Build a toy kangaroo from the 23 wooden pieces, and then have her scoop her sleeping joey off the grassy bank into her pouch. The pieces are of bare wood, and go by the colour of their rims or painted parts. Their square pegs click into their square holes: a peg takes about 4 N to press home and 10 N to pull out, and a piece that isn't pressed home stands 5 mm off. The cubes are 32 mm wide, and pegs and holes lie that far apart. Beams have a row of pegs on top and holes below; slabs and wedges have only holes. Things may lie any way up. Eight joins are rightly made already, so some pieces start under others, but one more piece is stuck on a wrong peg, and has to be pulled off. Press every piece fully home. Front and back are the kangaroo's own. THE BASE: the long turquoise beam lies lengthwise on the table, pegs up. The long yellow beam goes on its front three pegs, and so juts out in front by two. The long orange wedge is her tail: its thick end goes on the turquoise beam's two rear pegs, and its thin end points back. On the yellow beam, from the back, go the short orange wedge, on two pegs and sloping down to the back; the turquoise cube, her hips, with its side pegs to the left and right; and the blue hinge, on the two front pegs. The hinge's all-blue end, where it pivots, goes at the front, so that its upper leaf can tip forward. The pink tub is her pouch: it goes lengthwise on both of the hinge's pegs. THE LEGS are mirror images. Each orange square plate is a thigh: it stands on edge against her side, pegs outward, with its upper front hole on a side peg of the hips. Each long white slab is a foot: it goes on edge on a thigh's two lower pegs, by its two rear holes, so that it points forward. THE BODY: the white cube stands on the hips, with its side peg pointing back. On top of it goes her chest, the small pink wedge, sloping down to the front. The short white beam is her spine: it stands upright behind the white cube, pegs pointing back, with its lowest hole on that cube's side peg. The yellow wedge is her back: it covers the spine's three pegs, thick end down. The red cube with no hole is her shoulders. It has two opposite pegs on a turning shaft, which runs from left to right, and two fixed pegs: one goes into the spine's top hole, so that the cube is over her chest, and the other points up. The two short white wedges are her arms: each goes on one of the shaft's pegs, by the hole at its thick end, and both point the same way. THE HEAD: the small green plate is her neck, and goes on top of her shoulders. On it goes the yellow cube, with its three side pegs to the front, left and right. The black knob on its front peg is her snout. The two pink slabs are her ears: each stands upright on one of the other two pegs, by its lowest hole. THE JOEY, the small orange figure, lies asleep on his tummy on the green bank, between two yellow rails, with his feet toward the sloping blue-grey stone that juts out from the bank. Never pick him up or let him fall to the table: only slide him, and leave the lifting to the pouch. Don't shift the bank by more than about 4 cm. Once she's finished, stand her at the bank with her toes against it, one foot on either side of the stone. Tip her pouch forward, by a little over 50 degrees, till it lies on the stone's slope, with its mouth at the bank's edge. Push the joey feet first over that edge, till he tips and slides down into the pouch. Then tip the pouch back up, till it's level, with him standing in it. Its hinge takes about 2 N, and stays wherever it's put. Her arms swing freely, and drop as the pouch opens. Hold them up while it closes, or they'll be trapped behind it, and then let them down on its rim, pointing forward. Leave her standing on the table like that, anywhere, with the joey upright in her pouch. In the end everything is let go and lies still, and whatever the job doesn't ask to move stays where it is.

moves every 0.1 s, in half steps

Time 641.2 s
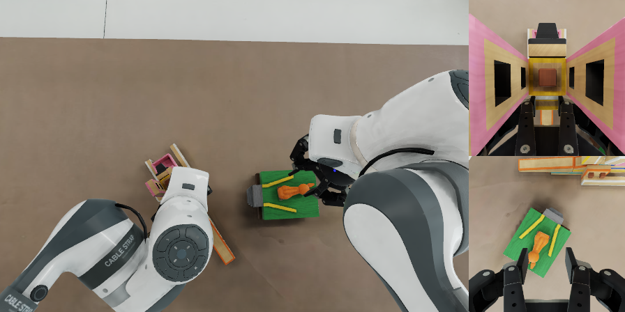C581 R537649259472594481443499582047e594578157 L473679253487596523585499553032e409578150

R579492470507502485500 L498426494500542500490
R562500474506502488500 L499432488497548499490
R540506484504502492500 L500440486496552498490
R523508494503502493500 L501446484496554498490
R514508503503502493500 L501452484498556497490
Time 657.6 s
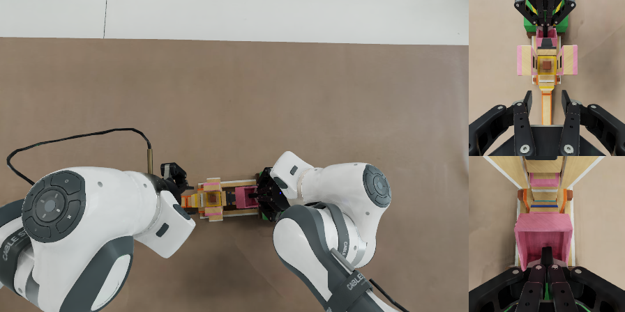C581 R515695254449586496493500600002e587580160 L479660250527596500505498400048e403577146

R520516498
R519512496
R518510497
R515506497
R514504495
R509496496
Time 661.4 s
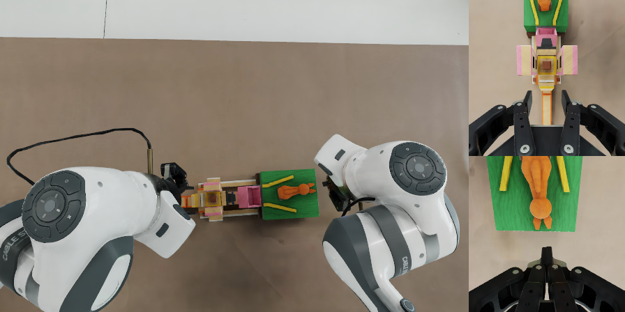C581 R560680260499600499493501600002e597577152 L479660250527596500505498400048e403577146

R505492494
R501500494
R499508496
R499510496
R499508498
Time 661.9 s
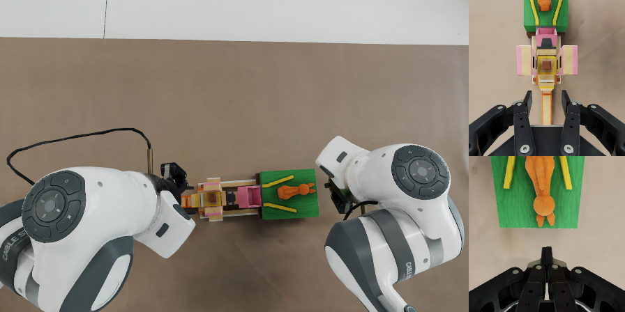C581 R560680259500600499493501600002e597576151 L479660250527596500505498400048e403577146

R499504503
R499500506
R499500506
R499500506
R498500504
hold
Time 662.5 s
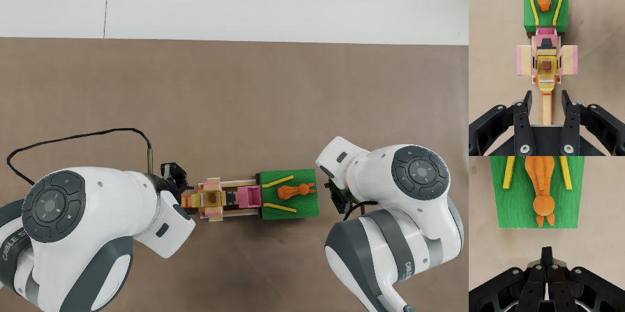C581 R560680260500600499493501600002e597576151 L479660250527596500505498400048e403577146

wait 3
R501506497
R502510496
R502526496
R499540496
R498550497
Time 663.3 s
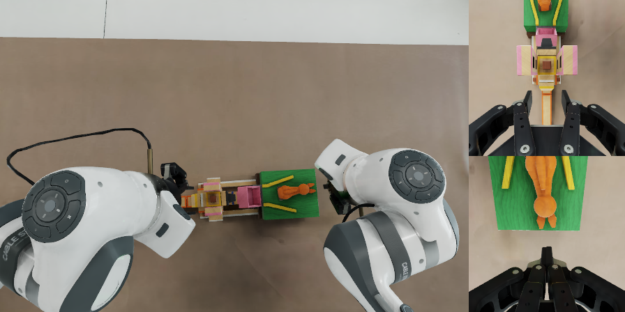C581 R561683259499600500493500600002e597576151 L479660250527596500505498400048e403577146

R496558501
R491554504
R487550506
R481536508
R477524509
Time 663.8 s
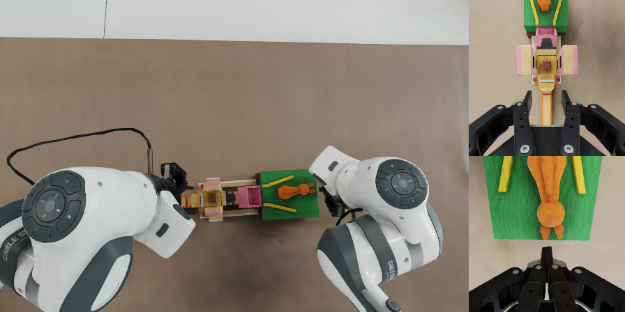C581 R560690258500600501492499600002e596577152 L479660250527596500505498400048e403577146

R473516507
R471510508
R470510506
R470510506
R469510507
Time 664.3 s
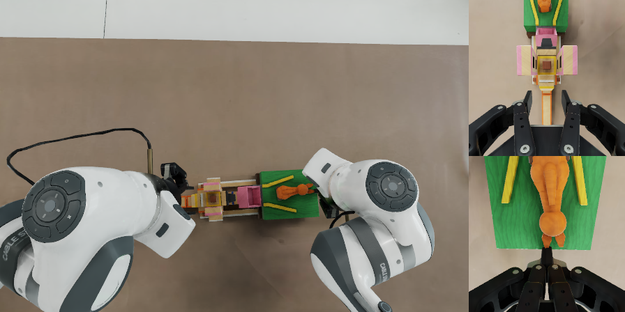C581 R557691257500600501492499600002e596577153 L479660250527596500505498400048e403577146

R467510508
R465510510
R465510510
R464510511
R464510511
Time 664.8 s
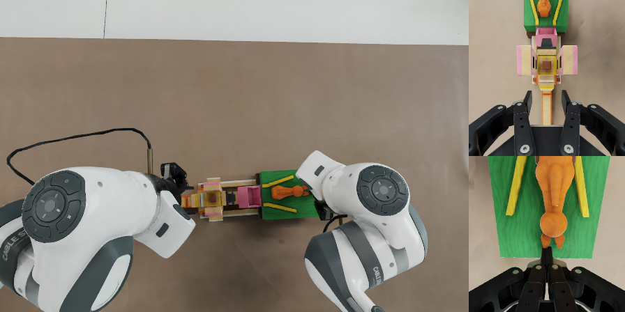C581 R553691256500600501492499600002e595577153 L479660250527596500505498400048e403577146

R462508512
R462508512
R462508512
R462510512
R462510512
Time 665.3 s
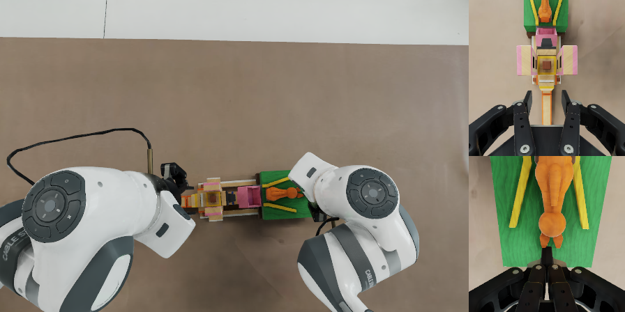C581 R550691255500600501492499600002e594577153 L479660250527596500505498400048e403577146

R462510512
R462510512
R462510512
R462510512
R461508510
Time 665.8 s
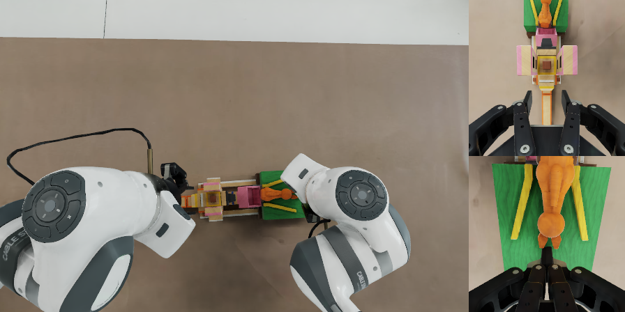C581 R546691254500600501492499600002e593577154 L479660250527596500505498400048e403577146

R461508510
R461508510
R461510510
R460510509
R461510507
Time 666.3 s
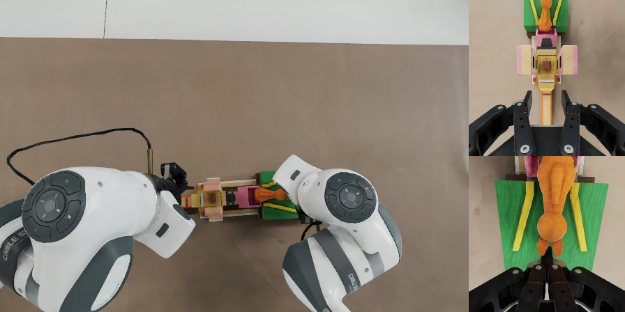C581 R542691254500600502492498600002e592577154 L479660250527596500505498400048e403577146

R461510507
R464508508
R465508510
R471508511
R475510510
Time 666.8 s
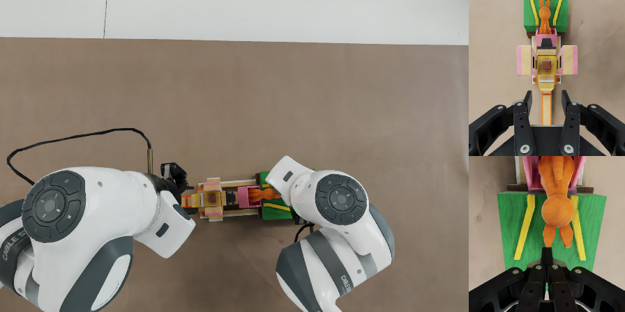C581 R539691254500600502492498600002e591578155 L479660250527596500505498400048e403577146

R480510509
R481510508
R487504509
R492498510
R503488508
R513480505
R525460505
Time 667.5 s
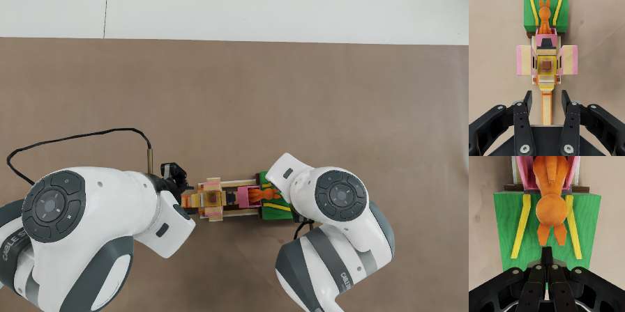C581 R539689255500600502493498600002e591578155 L479660250527596500505498400048e403577146

R534440503
R542420500
R549406497
R547412494
R541424493498494501499
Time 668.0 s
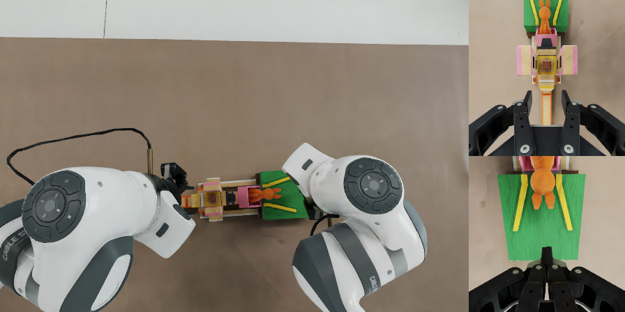C581 R545677257500600501495499600002e595577152 L479660250527596500505498400048e403577146

R529452492497494499499
R519474492497494499499
R514488493496494498499
R513494494496494498499
R511494495497494499499
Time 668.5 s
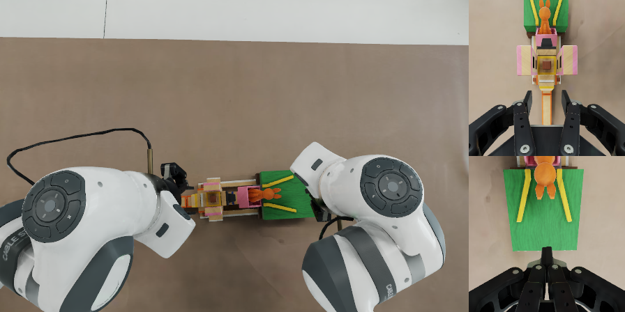C581 R547673256499600501495499600002e596576149 L479660250527596500505498400048e403577146

R511494495497494499499
R510492498
R508492497
R503494498
R501496497
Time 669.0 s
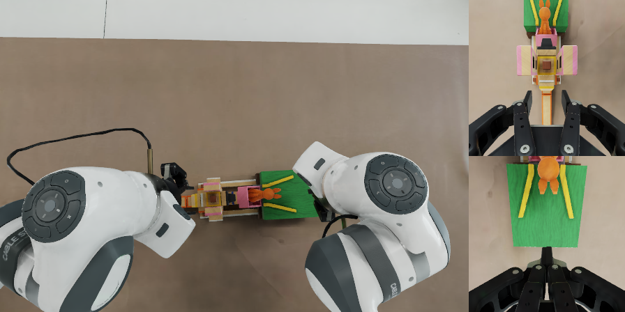C581 R549673256500600500493500600002e597576149 L479660250527596500505498400048e403577146

hold
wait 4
R496500501497498502499 L500490500503504501500
R492498503496496505499 L500478500507506503500
R481492508489490512499 L501450497514510510493
R470486516482484520499 L499420498522516514493
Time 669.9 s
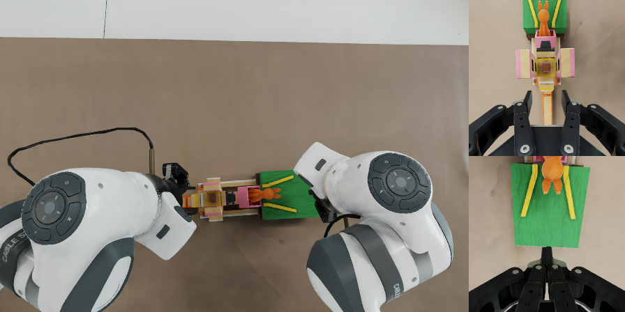C581 R548672255498600498489502599002e597576150 L480658250527596501502501400044e403577146

R464486522477482526499 L495398496528520519488
R460492533475480527499 L488386494530522523495
R460502537475484524499 L483394493529518524495
R459512538475482524499 L479398495528518527500
R460516537474482525499 L479398498528518527500
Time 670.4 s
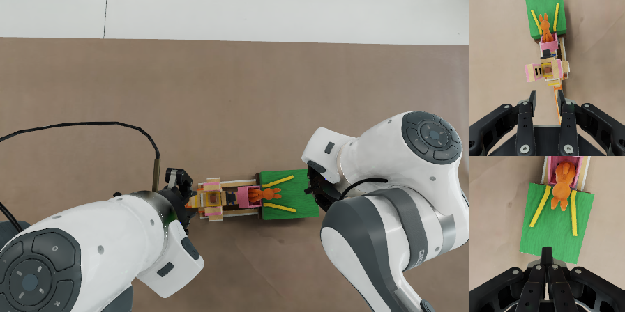C581 R544668256484597483475513596002e594578155 L481640249519597515489517402036e401577140

R462518536477484526499 L483406500525518526500
R463518538476482529499 L485402496528520529491
R462518536475480534499 L487400492533522533491
R467518533479484526499 L485424493527516528492
R466518536479484529499 L491438480528516529500
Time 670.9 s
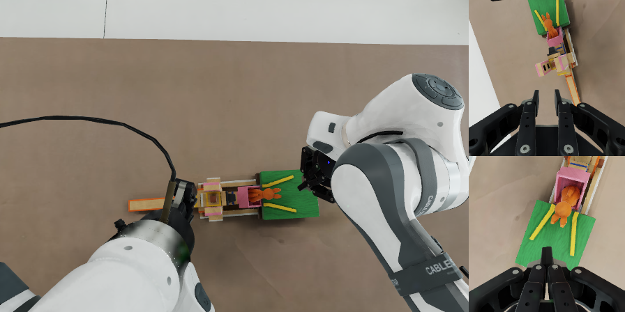C581 R541668258471590467460520589002e590581166 L483625247509596528474530408027e401577136

R462520536477482533499 L491450472528518534500
R459518536475480542499 L498464458532522539492
R460522540475478544499 L502472447535522539492
R459524543476480546499 L502484443536522541487
R458526544476480546499 L496496442535522544495
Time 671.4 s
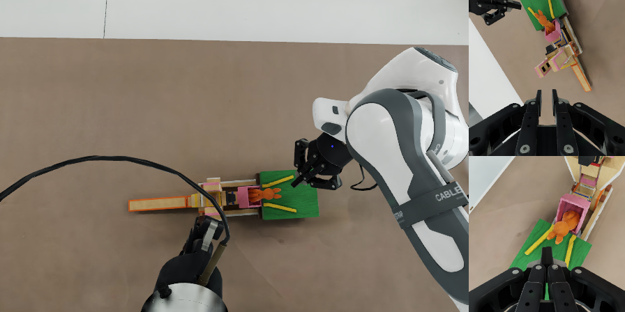C581 R536668260456575450443519580002e588588179 L488620239497590543453537420016e400577131

R456530542477480548499 L489518449535520544490
R456534542477482548499 L484538460536518545495
R456540542479484546499 L478560476534516542490
R458546541480486545499 L479574490533514538500
R463544538483490539499 L478566500531512530500
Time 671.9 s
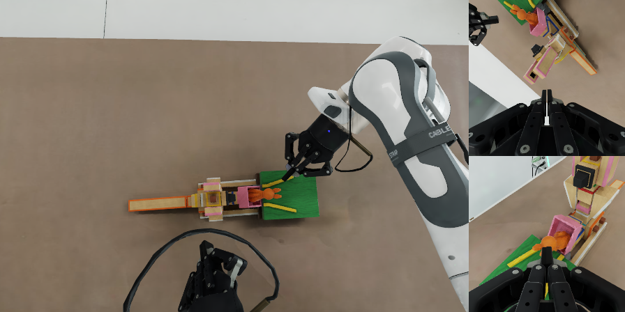C581 R531672263445554437430510570002e588600194 L489631232483580557433533433004e401577126

R464544532485492535499 L479568505529510528500
R463542528486492532499 L479568508531510530500
R464538525486494529499 L482562510529510528500
R464538518488496525499 L488568511528510529490
R465538512490498521499 L493574515526510531496
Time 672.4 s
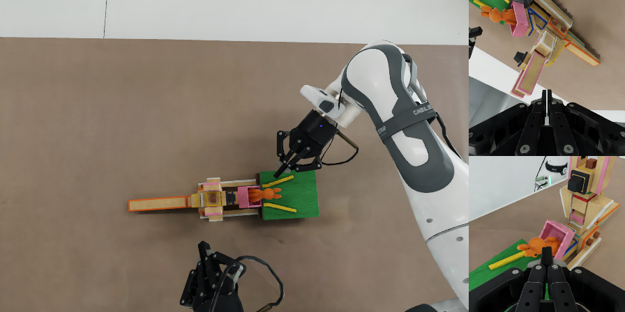C581 R527676264440540430425502566002e589610202 L487646230474569568423527443002e402578126

R467534508491498516499 L498572518524510527496
R471528503494500512499 L504578519524510527500
R473522504493502507499 L505580521523510530500
R476520504495502506499 L505574521522510528500
R480518506493504505499 L505576518523508530500
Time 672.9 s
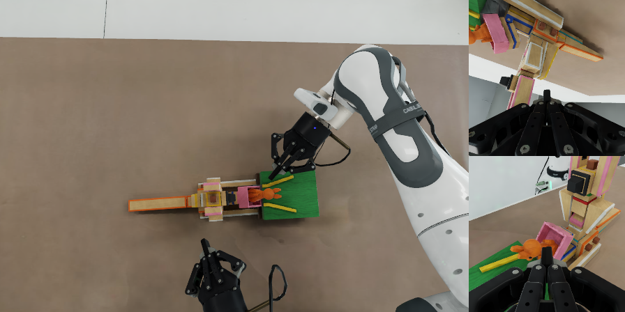C581 R524678263440537429423499564002e589612204 L486662230468557576414517451000e408578132

R483520507493504505499 L505576518523508530500
R484520509493504505499 L507570517522508528500
R484520509493504505499 L509568520520508525500
R484520509493504505499 L510558525519506521500
R484520509493504505499 L511548526517506517500
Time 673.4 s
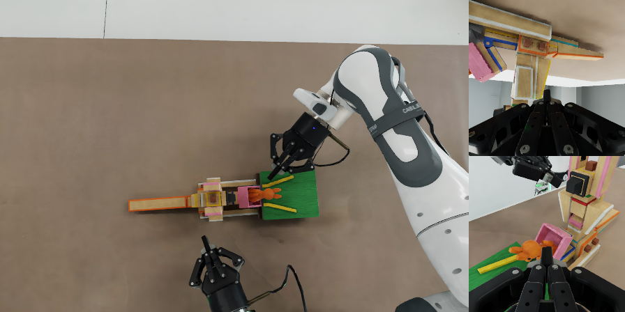C581 R524678263440536429423499564002e589613204 L485677230462544581410503456000e417579145

R487520509495504503499 L513536525516504513500
R491516508 L514524524516504509500
R494508509 L517510525515504504500
R497500507 L520502525514504503500
R499496506 L521496527516504501500
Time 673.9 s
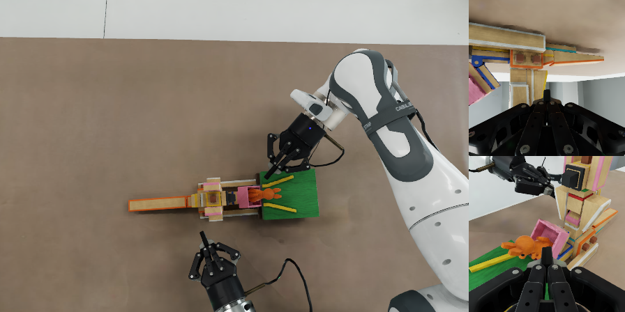C581 R522681264438533429424499565002e588616206 L484685232460539583410497458000e421582154

R499494503 L521496527514504500500
L519494528513504498500
L519494531512502496500
L518490529512502496500
L520486525512502496500
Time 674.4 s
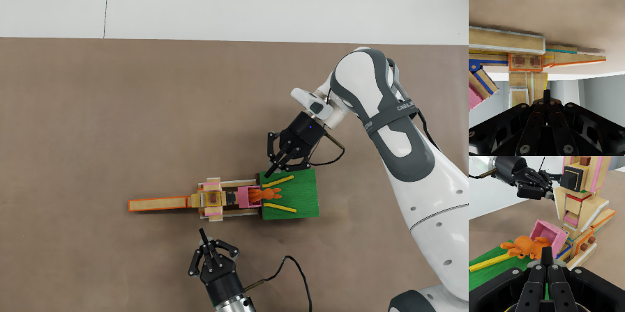C581 R522681265438534429424498565002e588616206 L483686233460538583409496458000e422583156

L522484524512502496500
L522482521511502495500
L522482521511502495500
L522484521511502495500
L520488518509502496500
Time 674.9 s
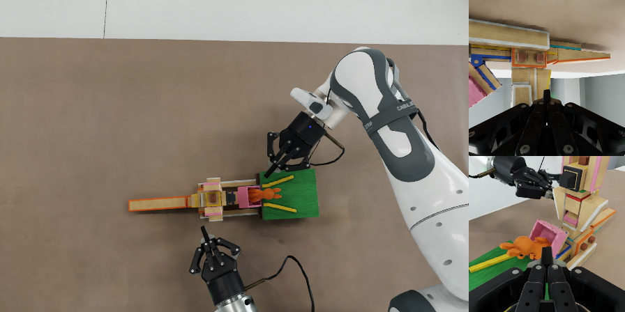C581 R522681265438534429424499565002e588616206 L484685235461535585409498459000e423583157

L514494513506500498500
R502500496 L508500504
R502500496
R502500496
hold
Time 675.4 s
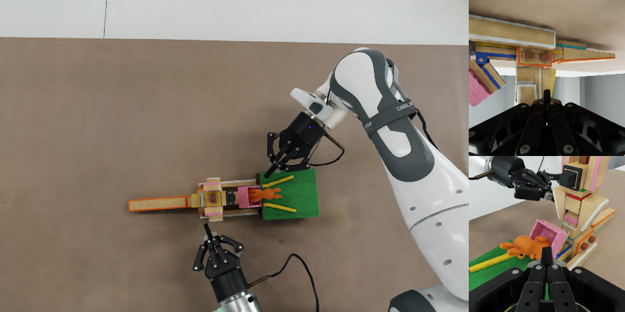C581 R522681265438534429424499566002e588615206 L486685236461534585409499458000e424584159

R501498497 L499496498
R502496499 L497496499
L497496499
L497496499
L497496499
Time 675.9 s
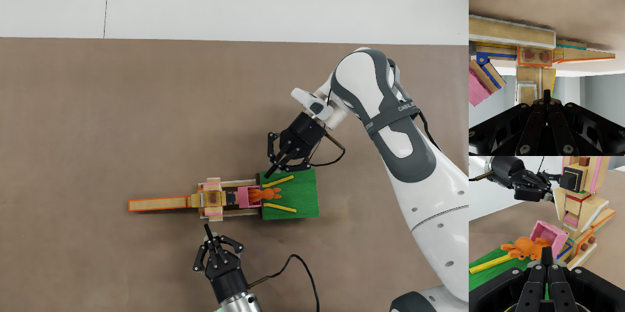C581 R522680265438534429425499566002e588615205 L486685236461534585409499458000e424584159

L497496499
L497496499
L497496499
L497496499
L497496499
L497496499
L497496499
L497496499
L495498506
L492500513
L485506525
L482510537
L481516540
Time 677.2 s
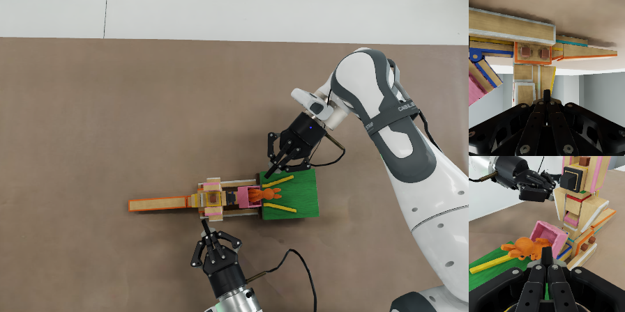C581 R522680264438534429425499566002e588615205 L484684239460532586409499458000e424584159

L481522540
L488524528
L493524517
L497522507
L502522503
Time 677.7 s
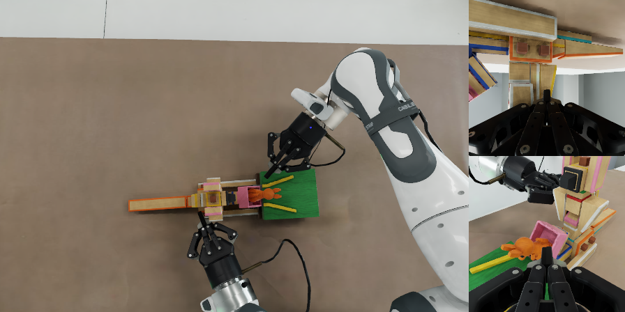C581 R522680264438534429425499566002e588615205 L482685243459532586410500457000e423584160

R500502500 L511522502
R499502498 L519522504
R494506492 L527524503
R488510486 L534528503
R481512476 L544530504
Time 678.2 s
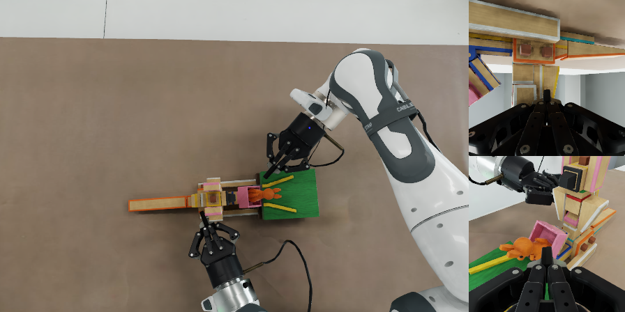C581 R521681264438534429425499566002e588615205 L484685244461532586409500459000e424585161

R477514470 L548530503
R476514465 L551526503
R477512463 L549520505
R480508468 L549514505
R485504474 L548508506
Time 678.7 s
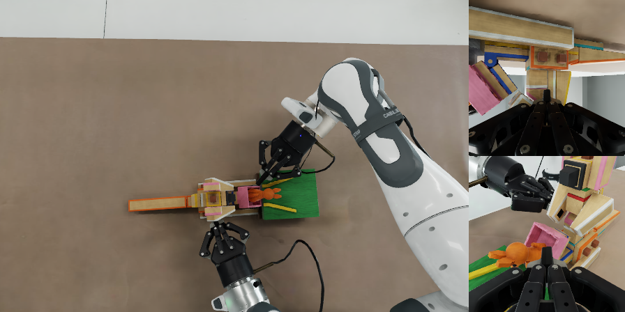C581 R517684260438533429424500565002e587613204 L490687244462533586409501460000e427587165

R489502481 L545502505
R491502487 L545498505
R492502488 L541492506
R492504491 L538490505
R487500492 L534488503
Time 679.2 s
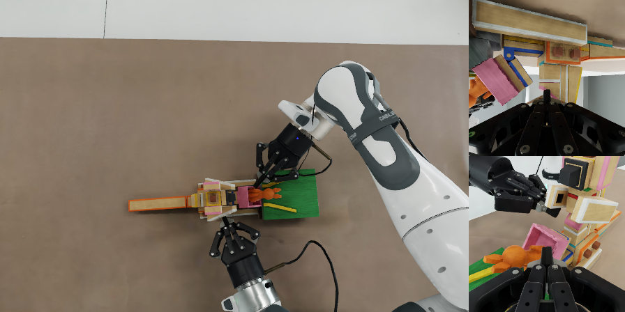C581 R516685259438533429424500566002e586612204 L496684244463533587408501460000e429588166

R484498491 L529486504
R479494490 L526488502497496502500
R475492493 L520492501495496503500
R473490492 L513498498495496503500
R474490494 L509502499496496505500
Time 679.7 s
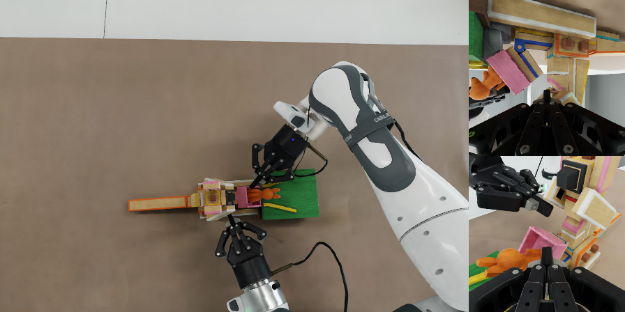C581 R513685258439534429424499565002e585612203 L499681244464533587408502461000e429588166

R471490493 L506504498496494505500
R468492496 L504504499496494505500
R465492495 L504506499495494503500
R464494493 L504506499495494503500
R462496495 L503506498495494503500
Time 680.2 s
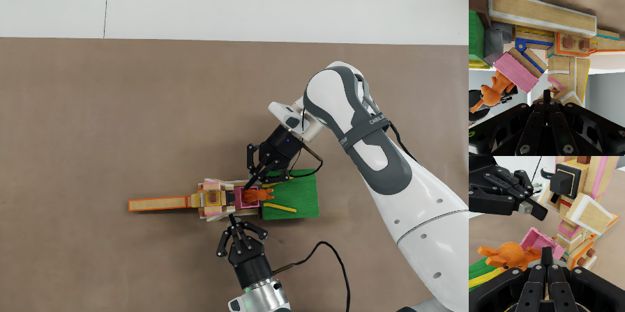C581 R510684258439535429424497564002e584612203 L500680245463533587408501461000e429589166

R462496495496504498499 L501508497497494502500
R461498496495504496499 L499508496
R461500496493504497499 L499508496
R461502496494504499499 L499506496
R462504497494504499499 L499504496
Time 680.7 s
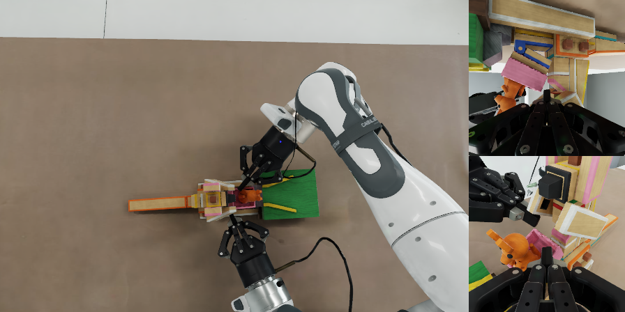C581 R506684257439536429423497564002e583612202 L500681245460533586409499458000e431590168

R462506497494504499499
R463506499493504500499
R466506500493504500499
R468508500491504501499
R470508502491504501499
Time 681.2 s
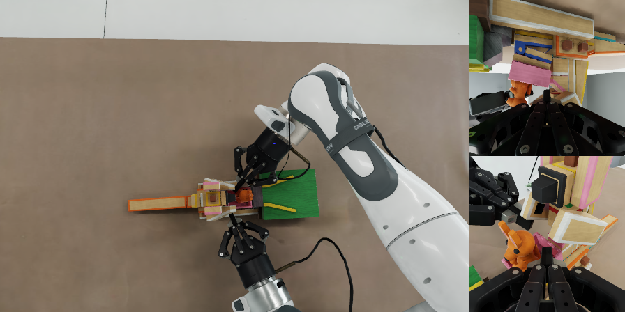C581 R503685256440537429423498564002e582612202 L500681244460534585409499458000e431590168

R472510505493504500499
R472510505493506500499
R471510508493506500499
R471510508493506500499
R471512508493506500499
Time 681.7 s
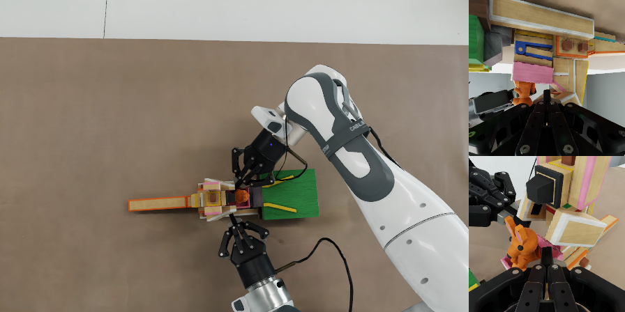C581 R502685256440537429423498564002e581612202 L500681244460534585409499458000e431590168

R474510508491506501499
R476510507491504501499
R479508508491504501499
R479508508493504500499
R480508509493504500499
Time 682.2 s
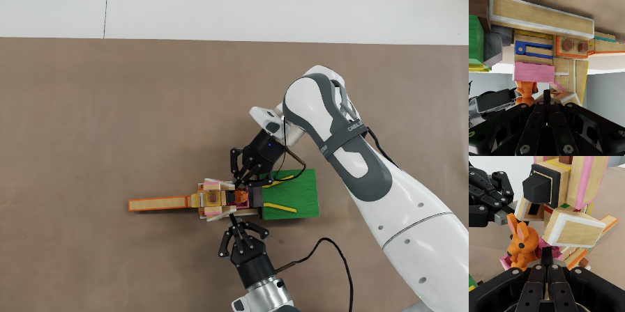C581 R501686256440536429423498564002e581613202 L500681244460534585409499458000e431590168

R480508509493504500499
R481506508494504502499
R488504508
R496504505
R499504503
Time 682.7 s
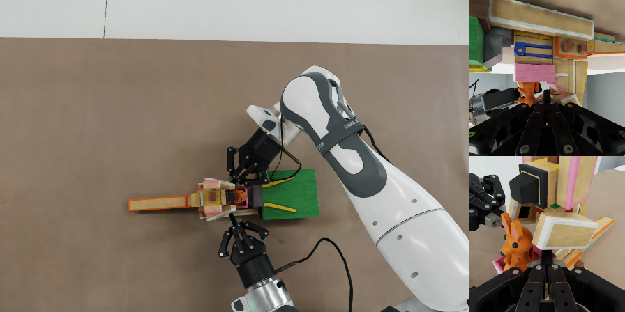C581 R498686257438534429424500565002e580615203 L500681244460534585409499458000e431590168

R501504502
R501504502
R501504502
R501504502
R501504502
R501504502
R501504502
R501504502
R501504502
R501504502
R501504502
R501504502
R501504502
R501504502
R501504502
R501504502
R501504502
R501504502
R501504502
R501504502
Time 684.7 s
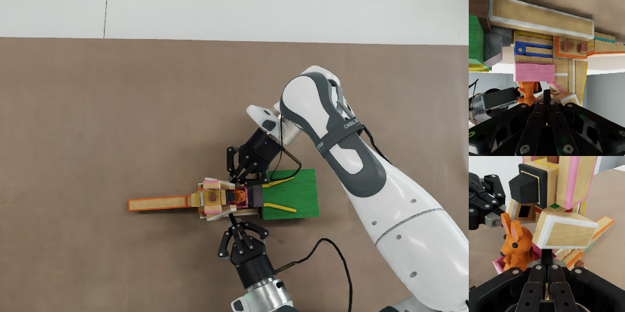C581 R498686257438534429424500565002e580615204 L500681244461534586409500458000e431590167

R501504502
R501504502
R501504502
R501504502
R503502501
R504500502
R509494503
R513490505
R523484516
R533478526
R541472535 L500502500
R546466539 L497504499
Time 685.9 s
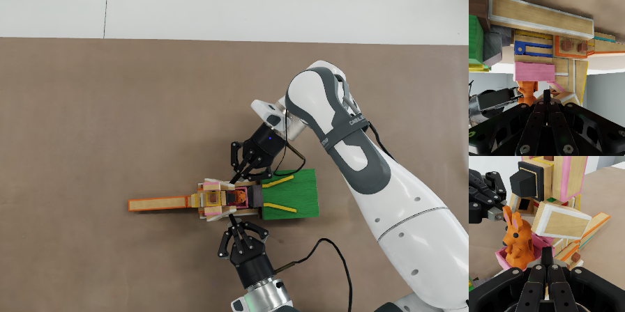C581 R501685261438535430425499566002e581616205 L500681244461534586409499458000e431590167

R547464540 L496508498
R550464541 L493510497
R547468536498496501514 L493512497
R541470530498496501513 L493514497
R536474524500496500532 L492514496
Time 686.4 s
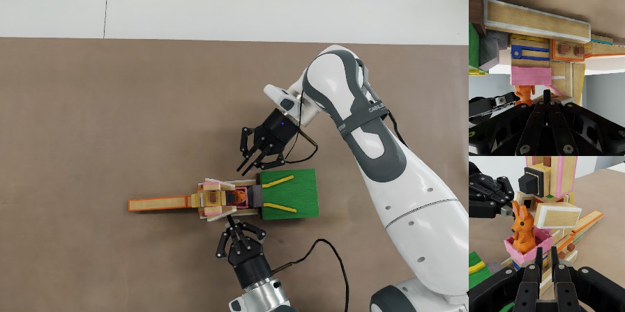C581 R507682268437534430425499567014e584621208 L499683244460534585409499458000e431590167

R531476520500496500521 L492512496
R530476516500496500539 L492512496
R529474514499496498528 L492510496
R532474514499498498540 L491510497
R532476514500498500532 L489508498
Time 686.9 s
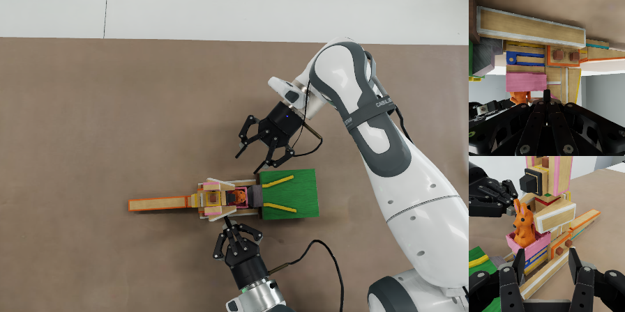C581 R510680271437534430425499567060e585625210 L497685243460534585409499458000e430590167

R531476513500498500530 L491506497
R530478508498496501519 L494504495
R525480505498496501510 L498500490
R521482502 L501498487
R517482500 L503496483
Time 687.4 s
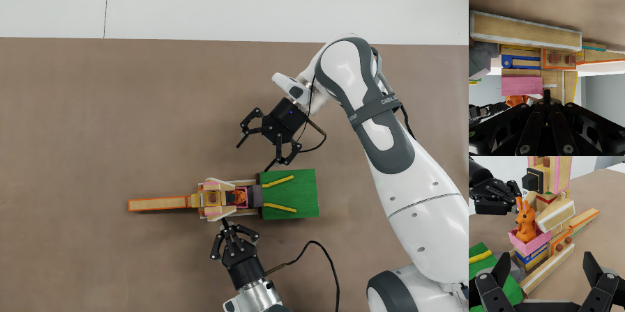C581 R512680273438534430425499566085e586628211 L495687242460534585409499458000e430590167

R516480499 L505496479
R517478496 L506496477
R517478496 L506496474
R515482497 L504496471
R513488498 L504494468
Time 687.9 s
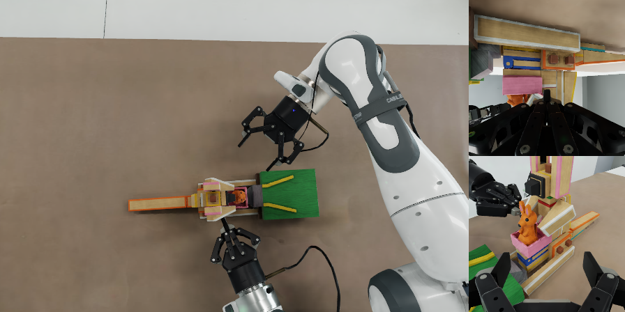C581 R513678273437533429425499566085e587628212 L496687240461533586409499459000e430589166

R509496496 L511488456
R504500495 L516482445
R501502494 L517478440500498500514
R499500496 L517476440500496500510
L510480454501496502509
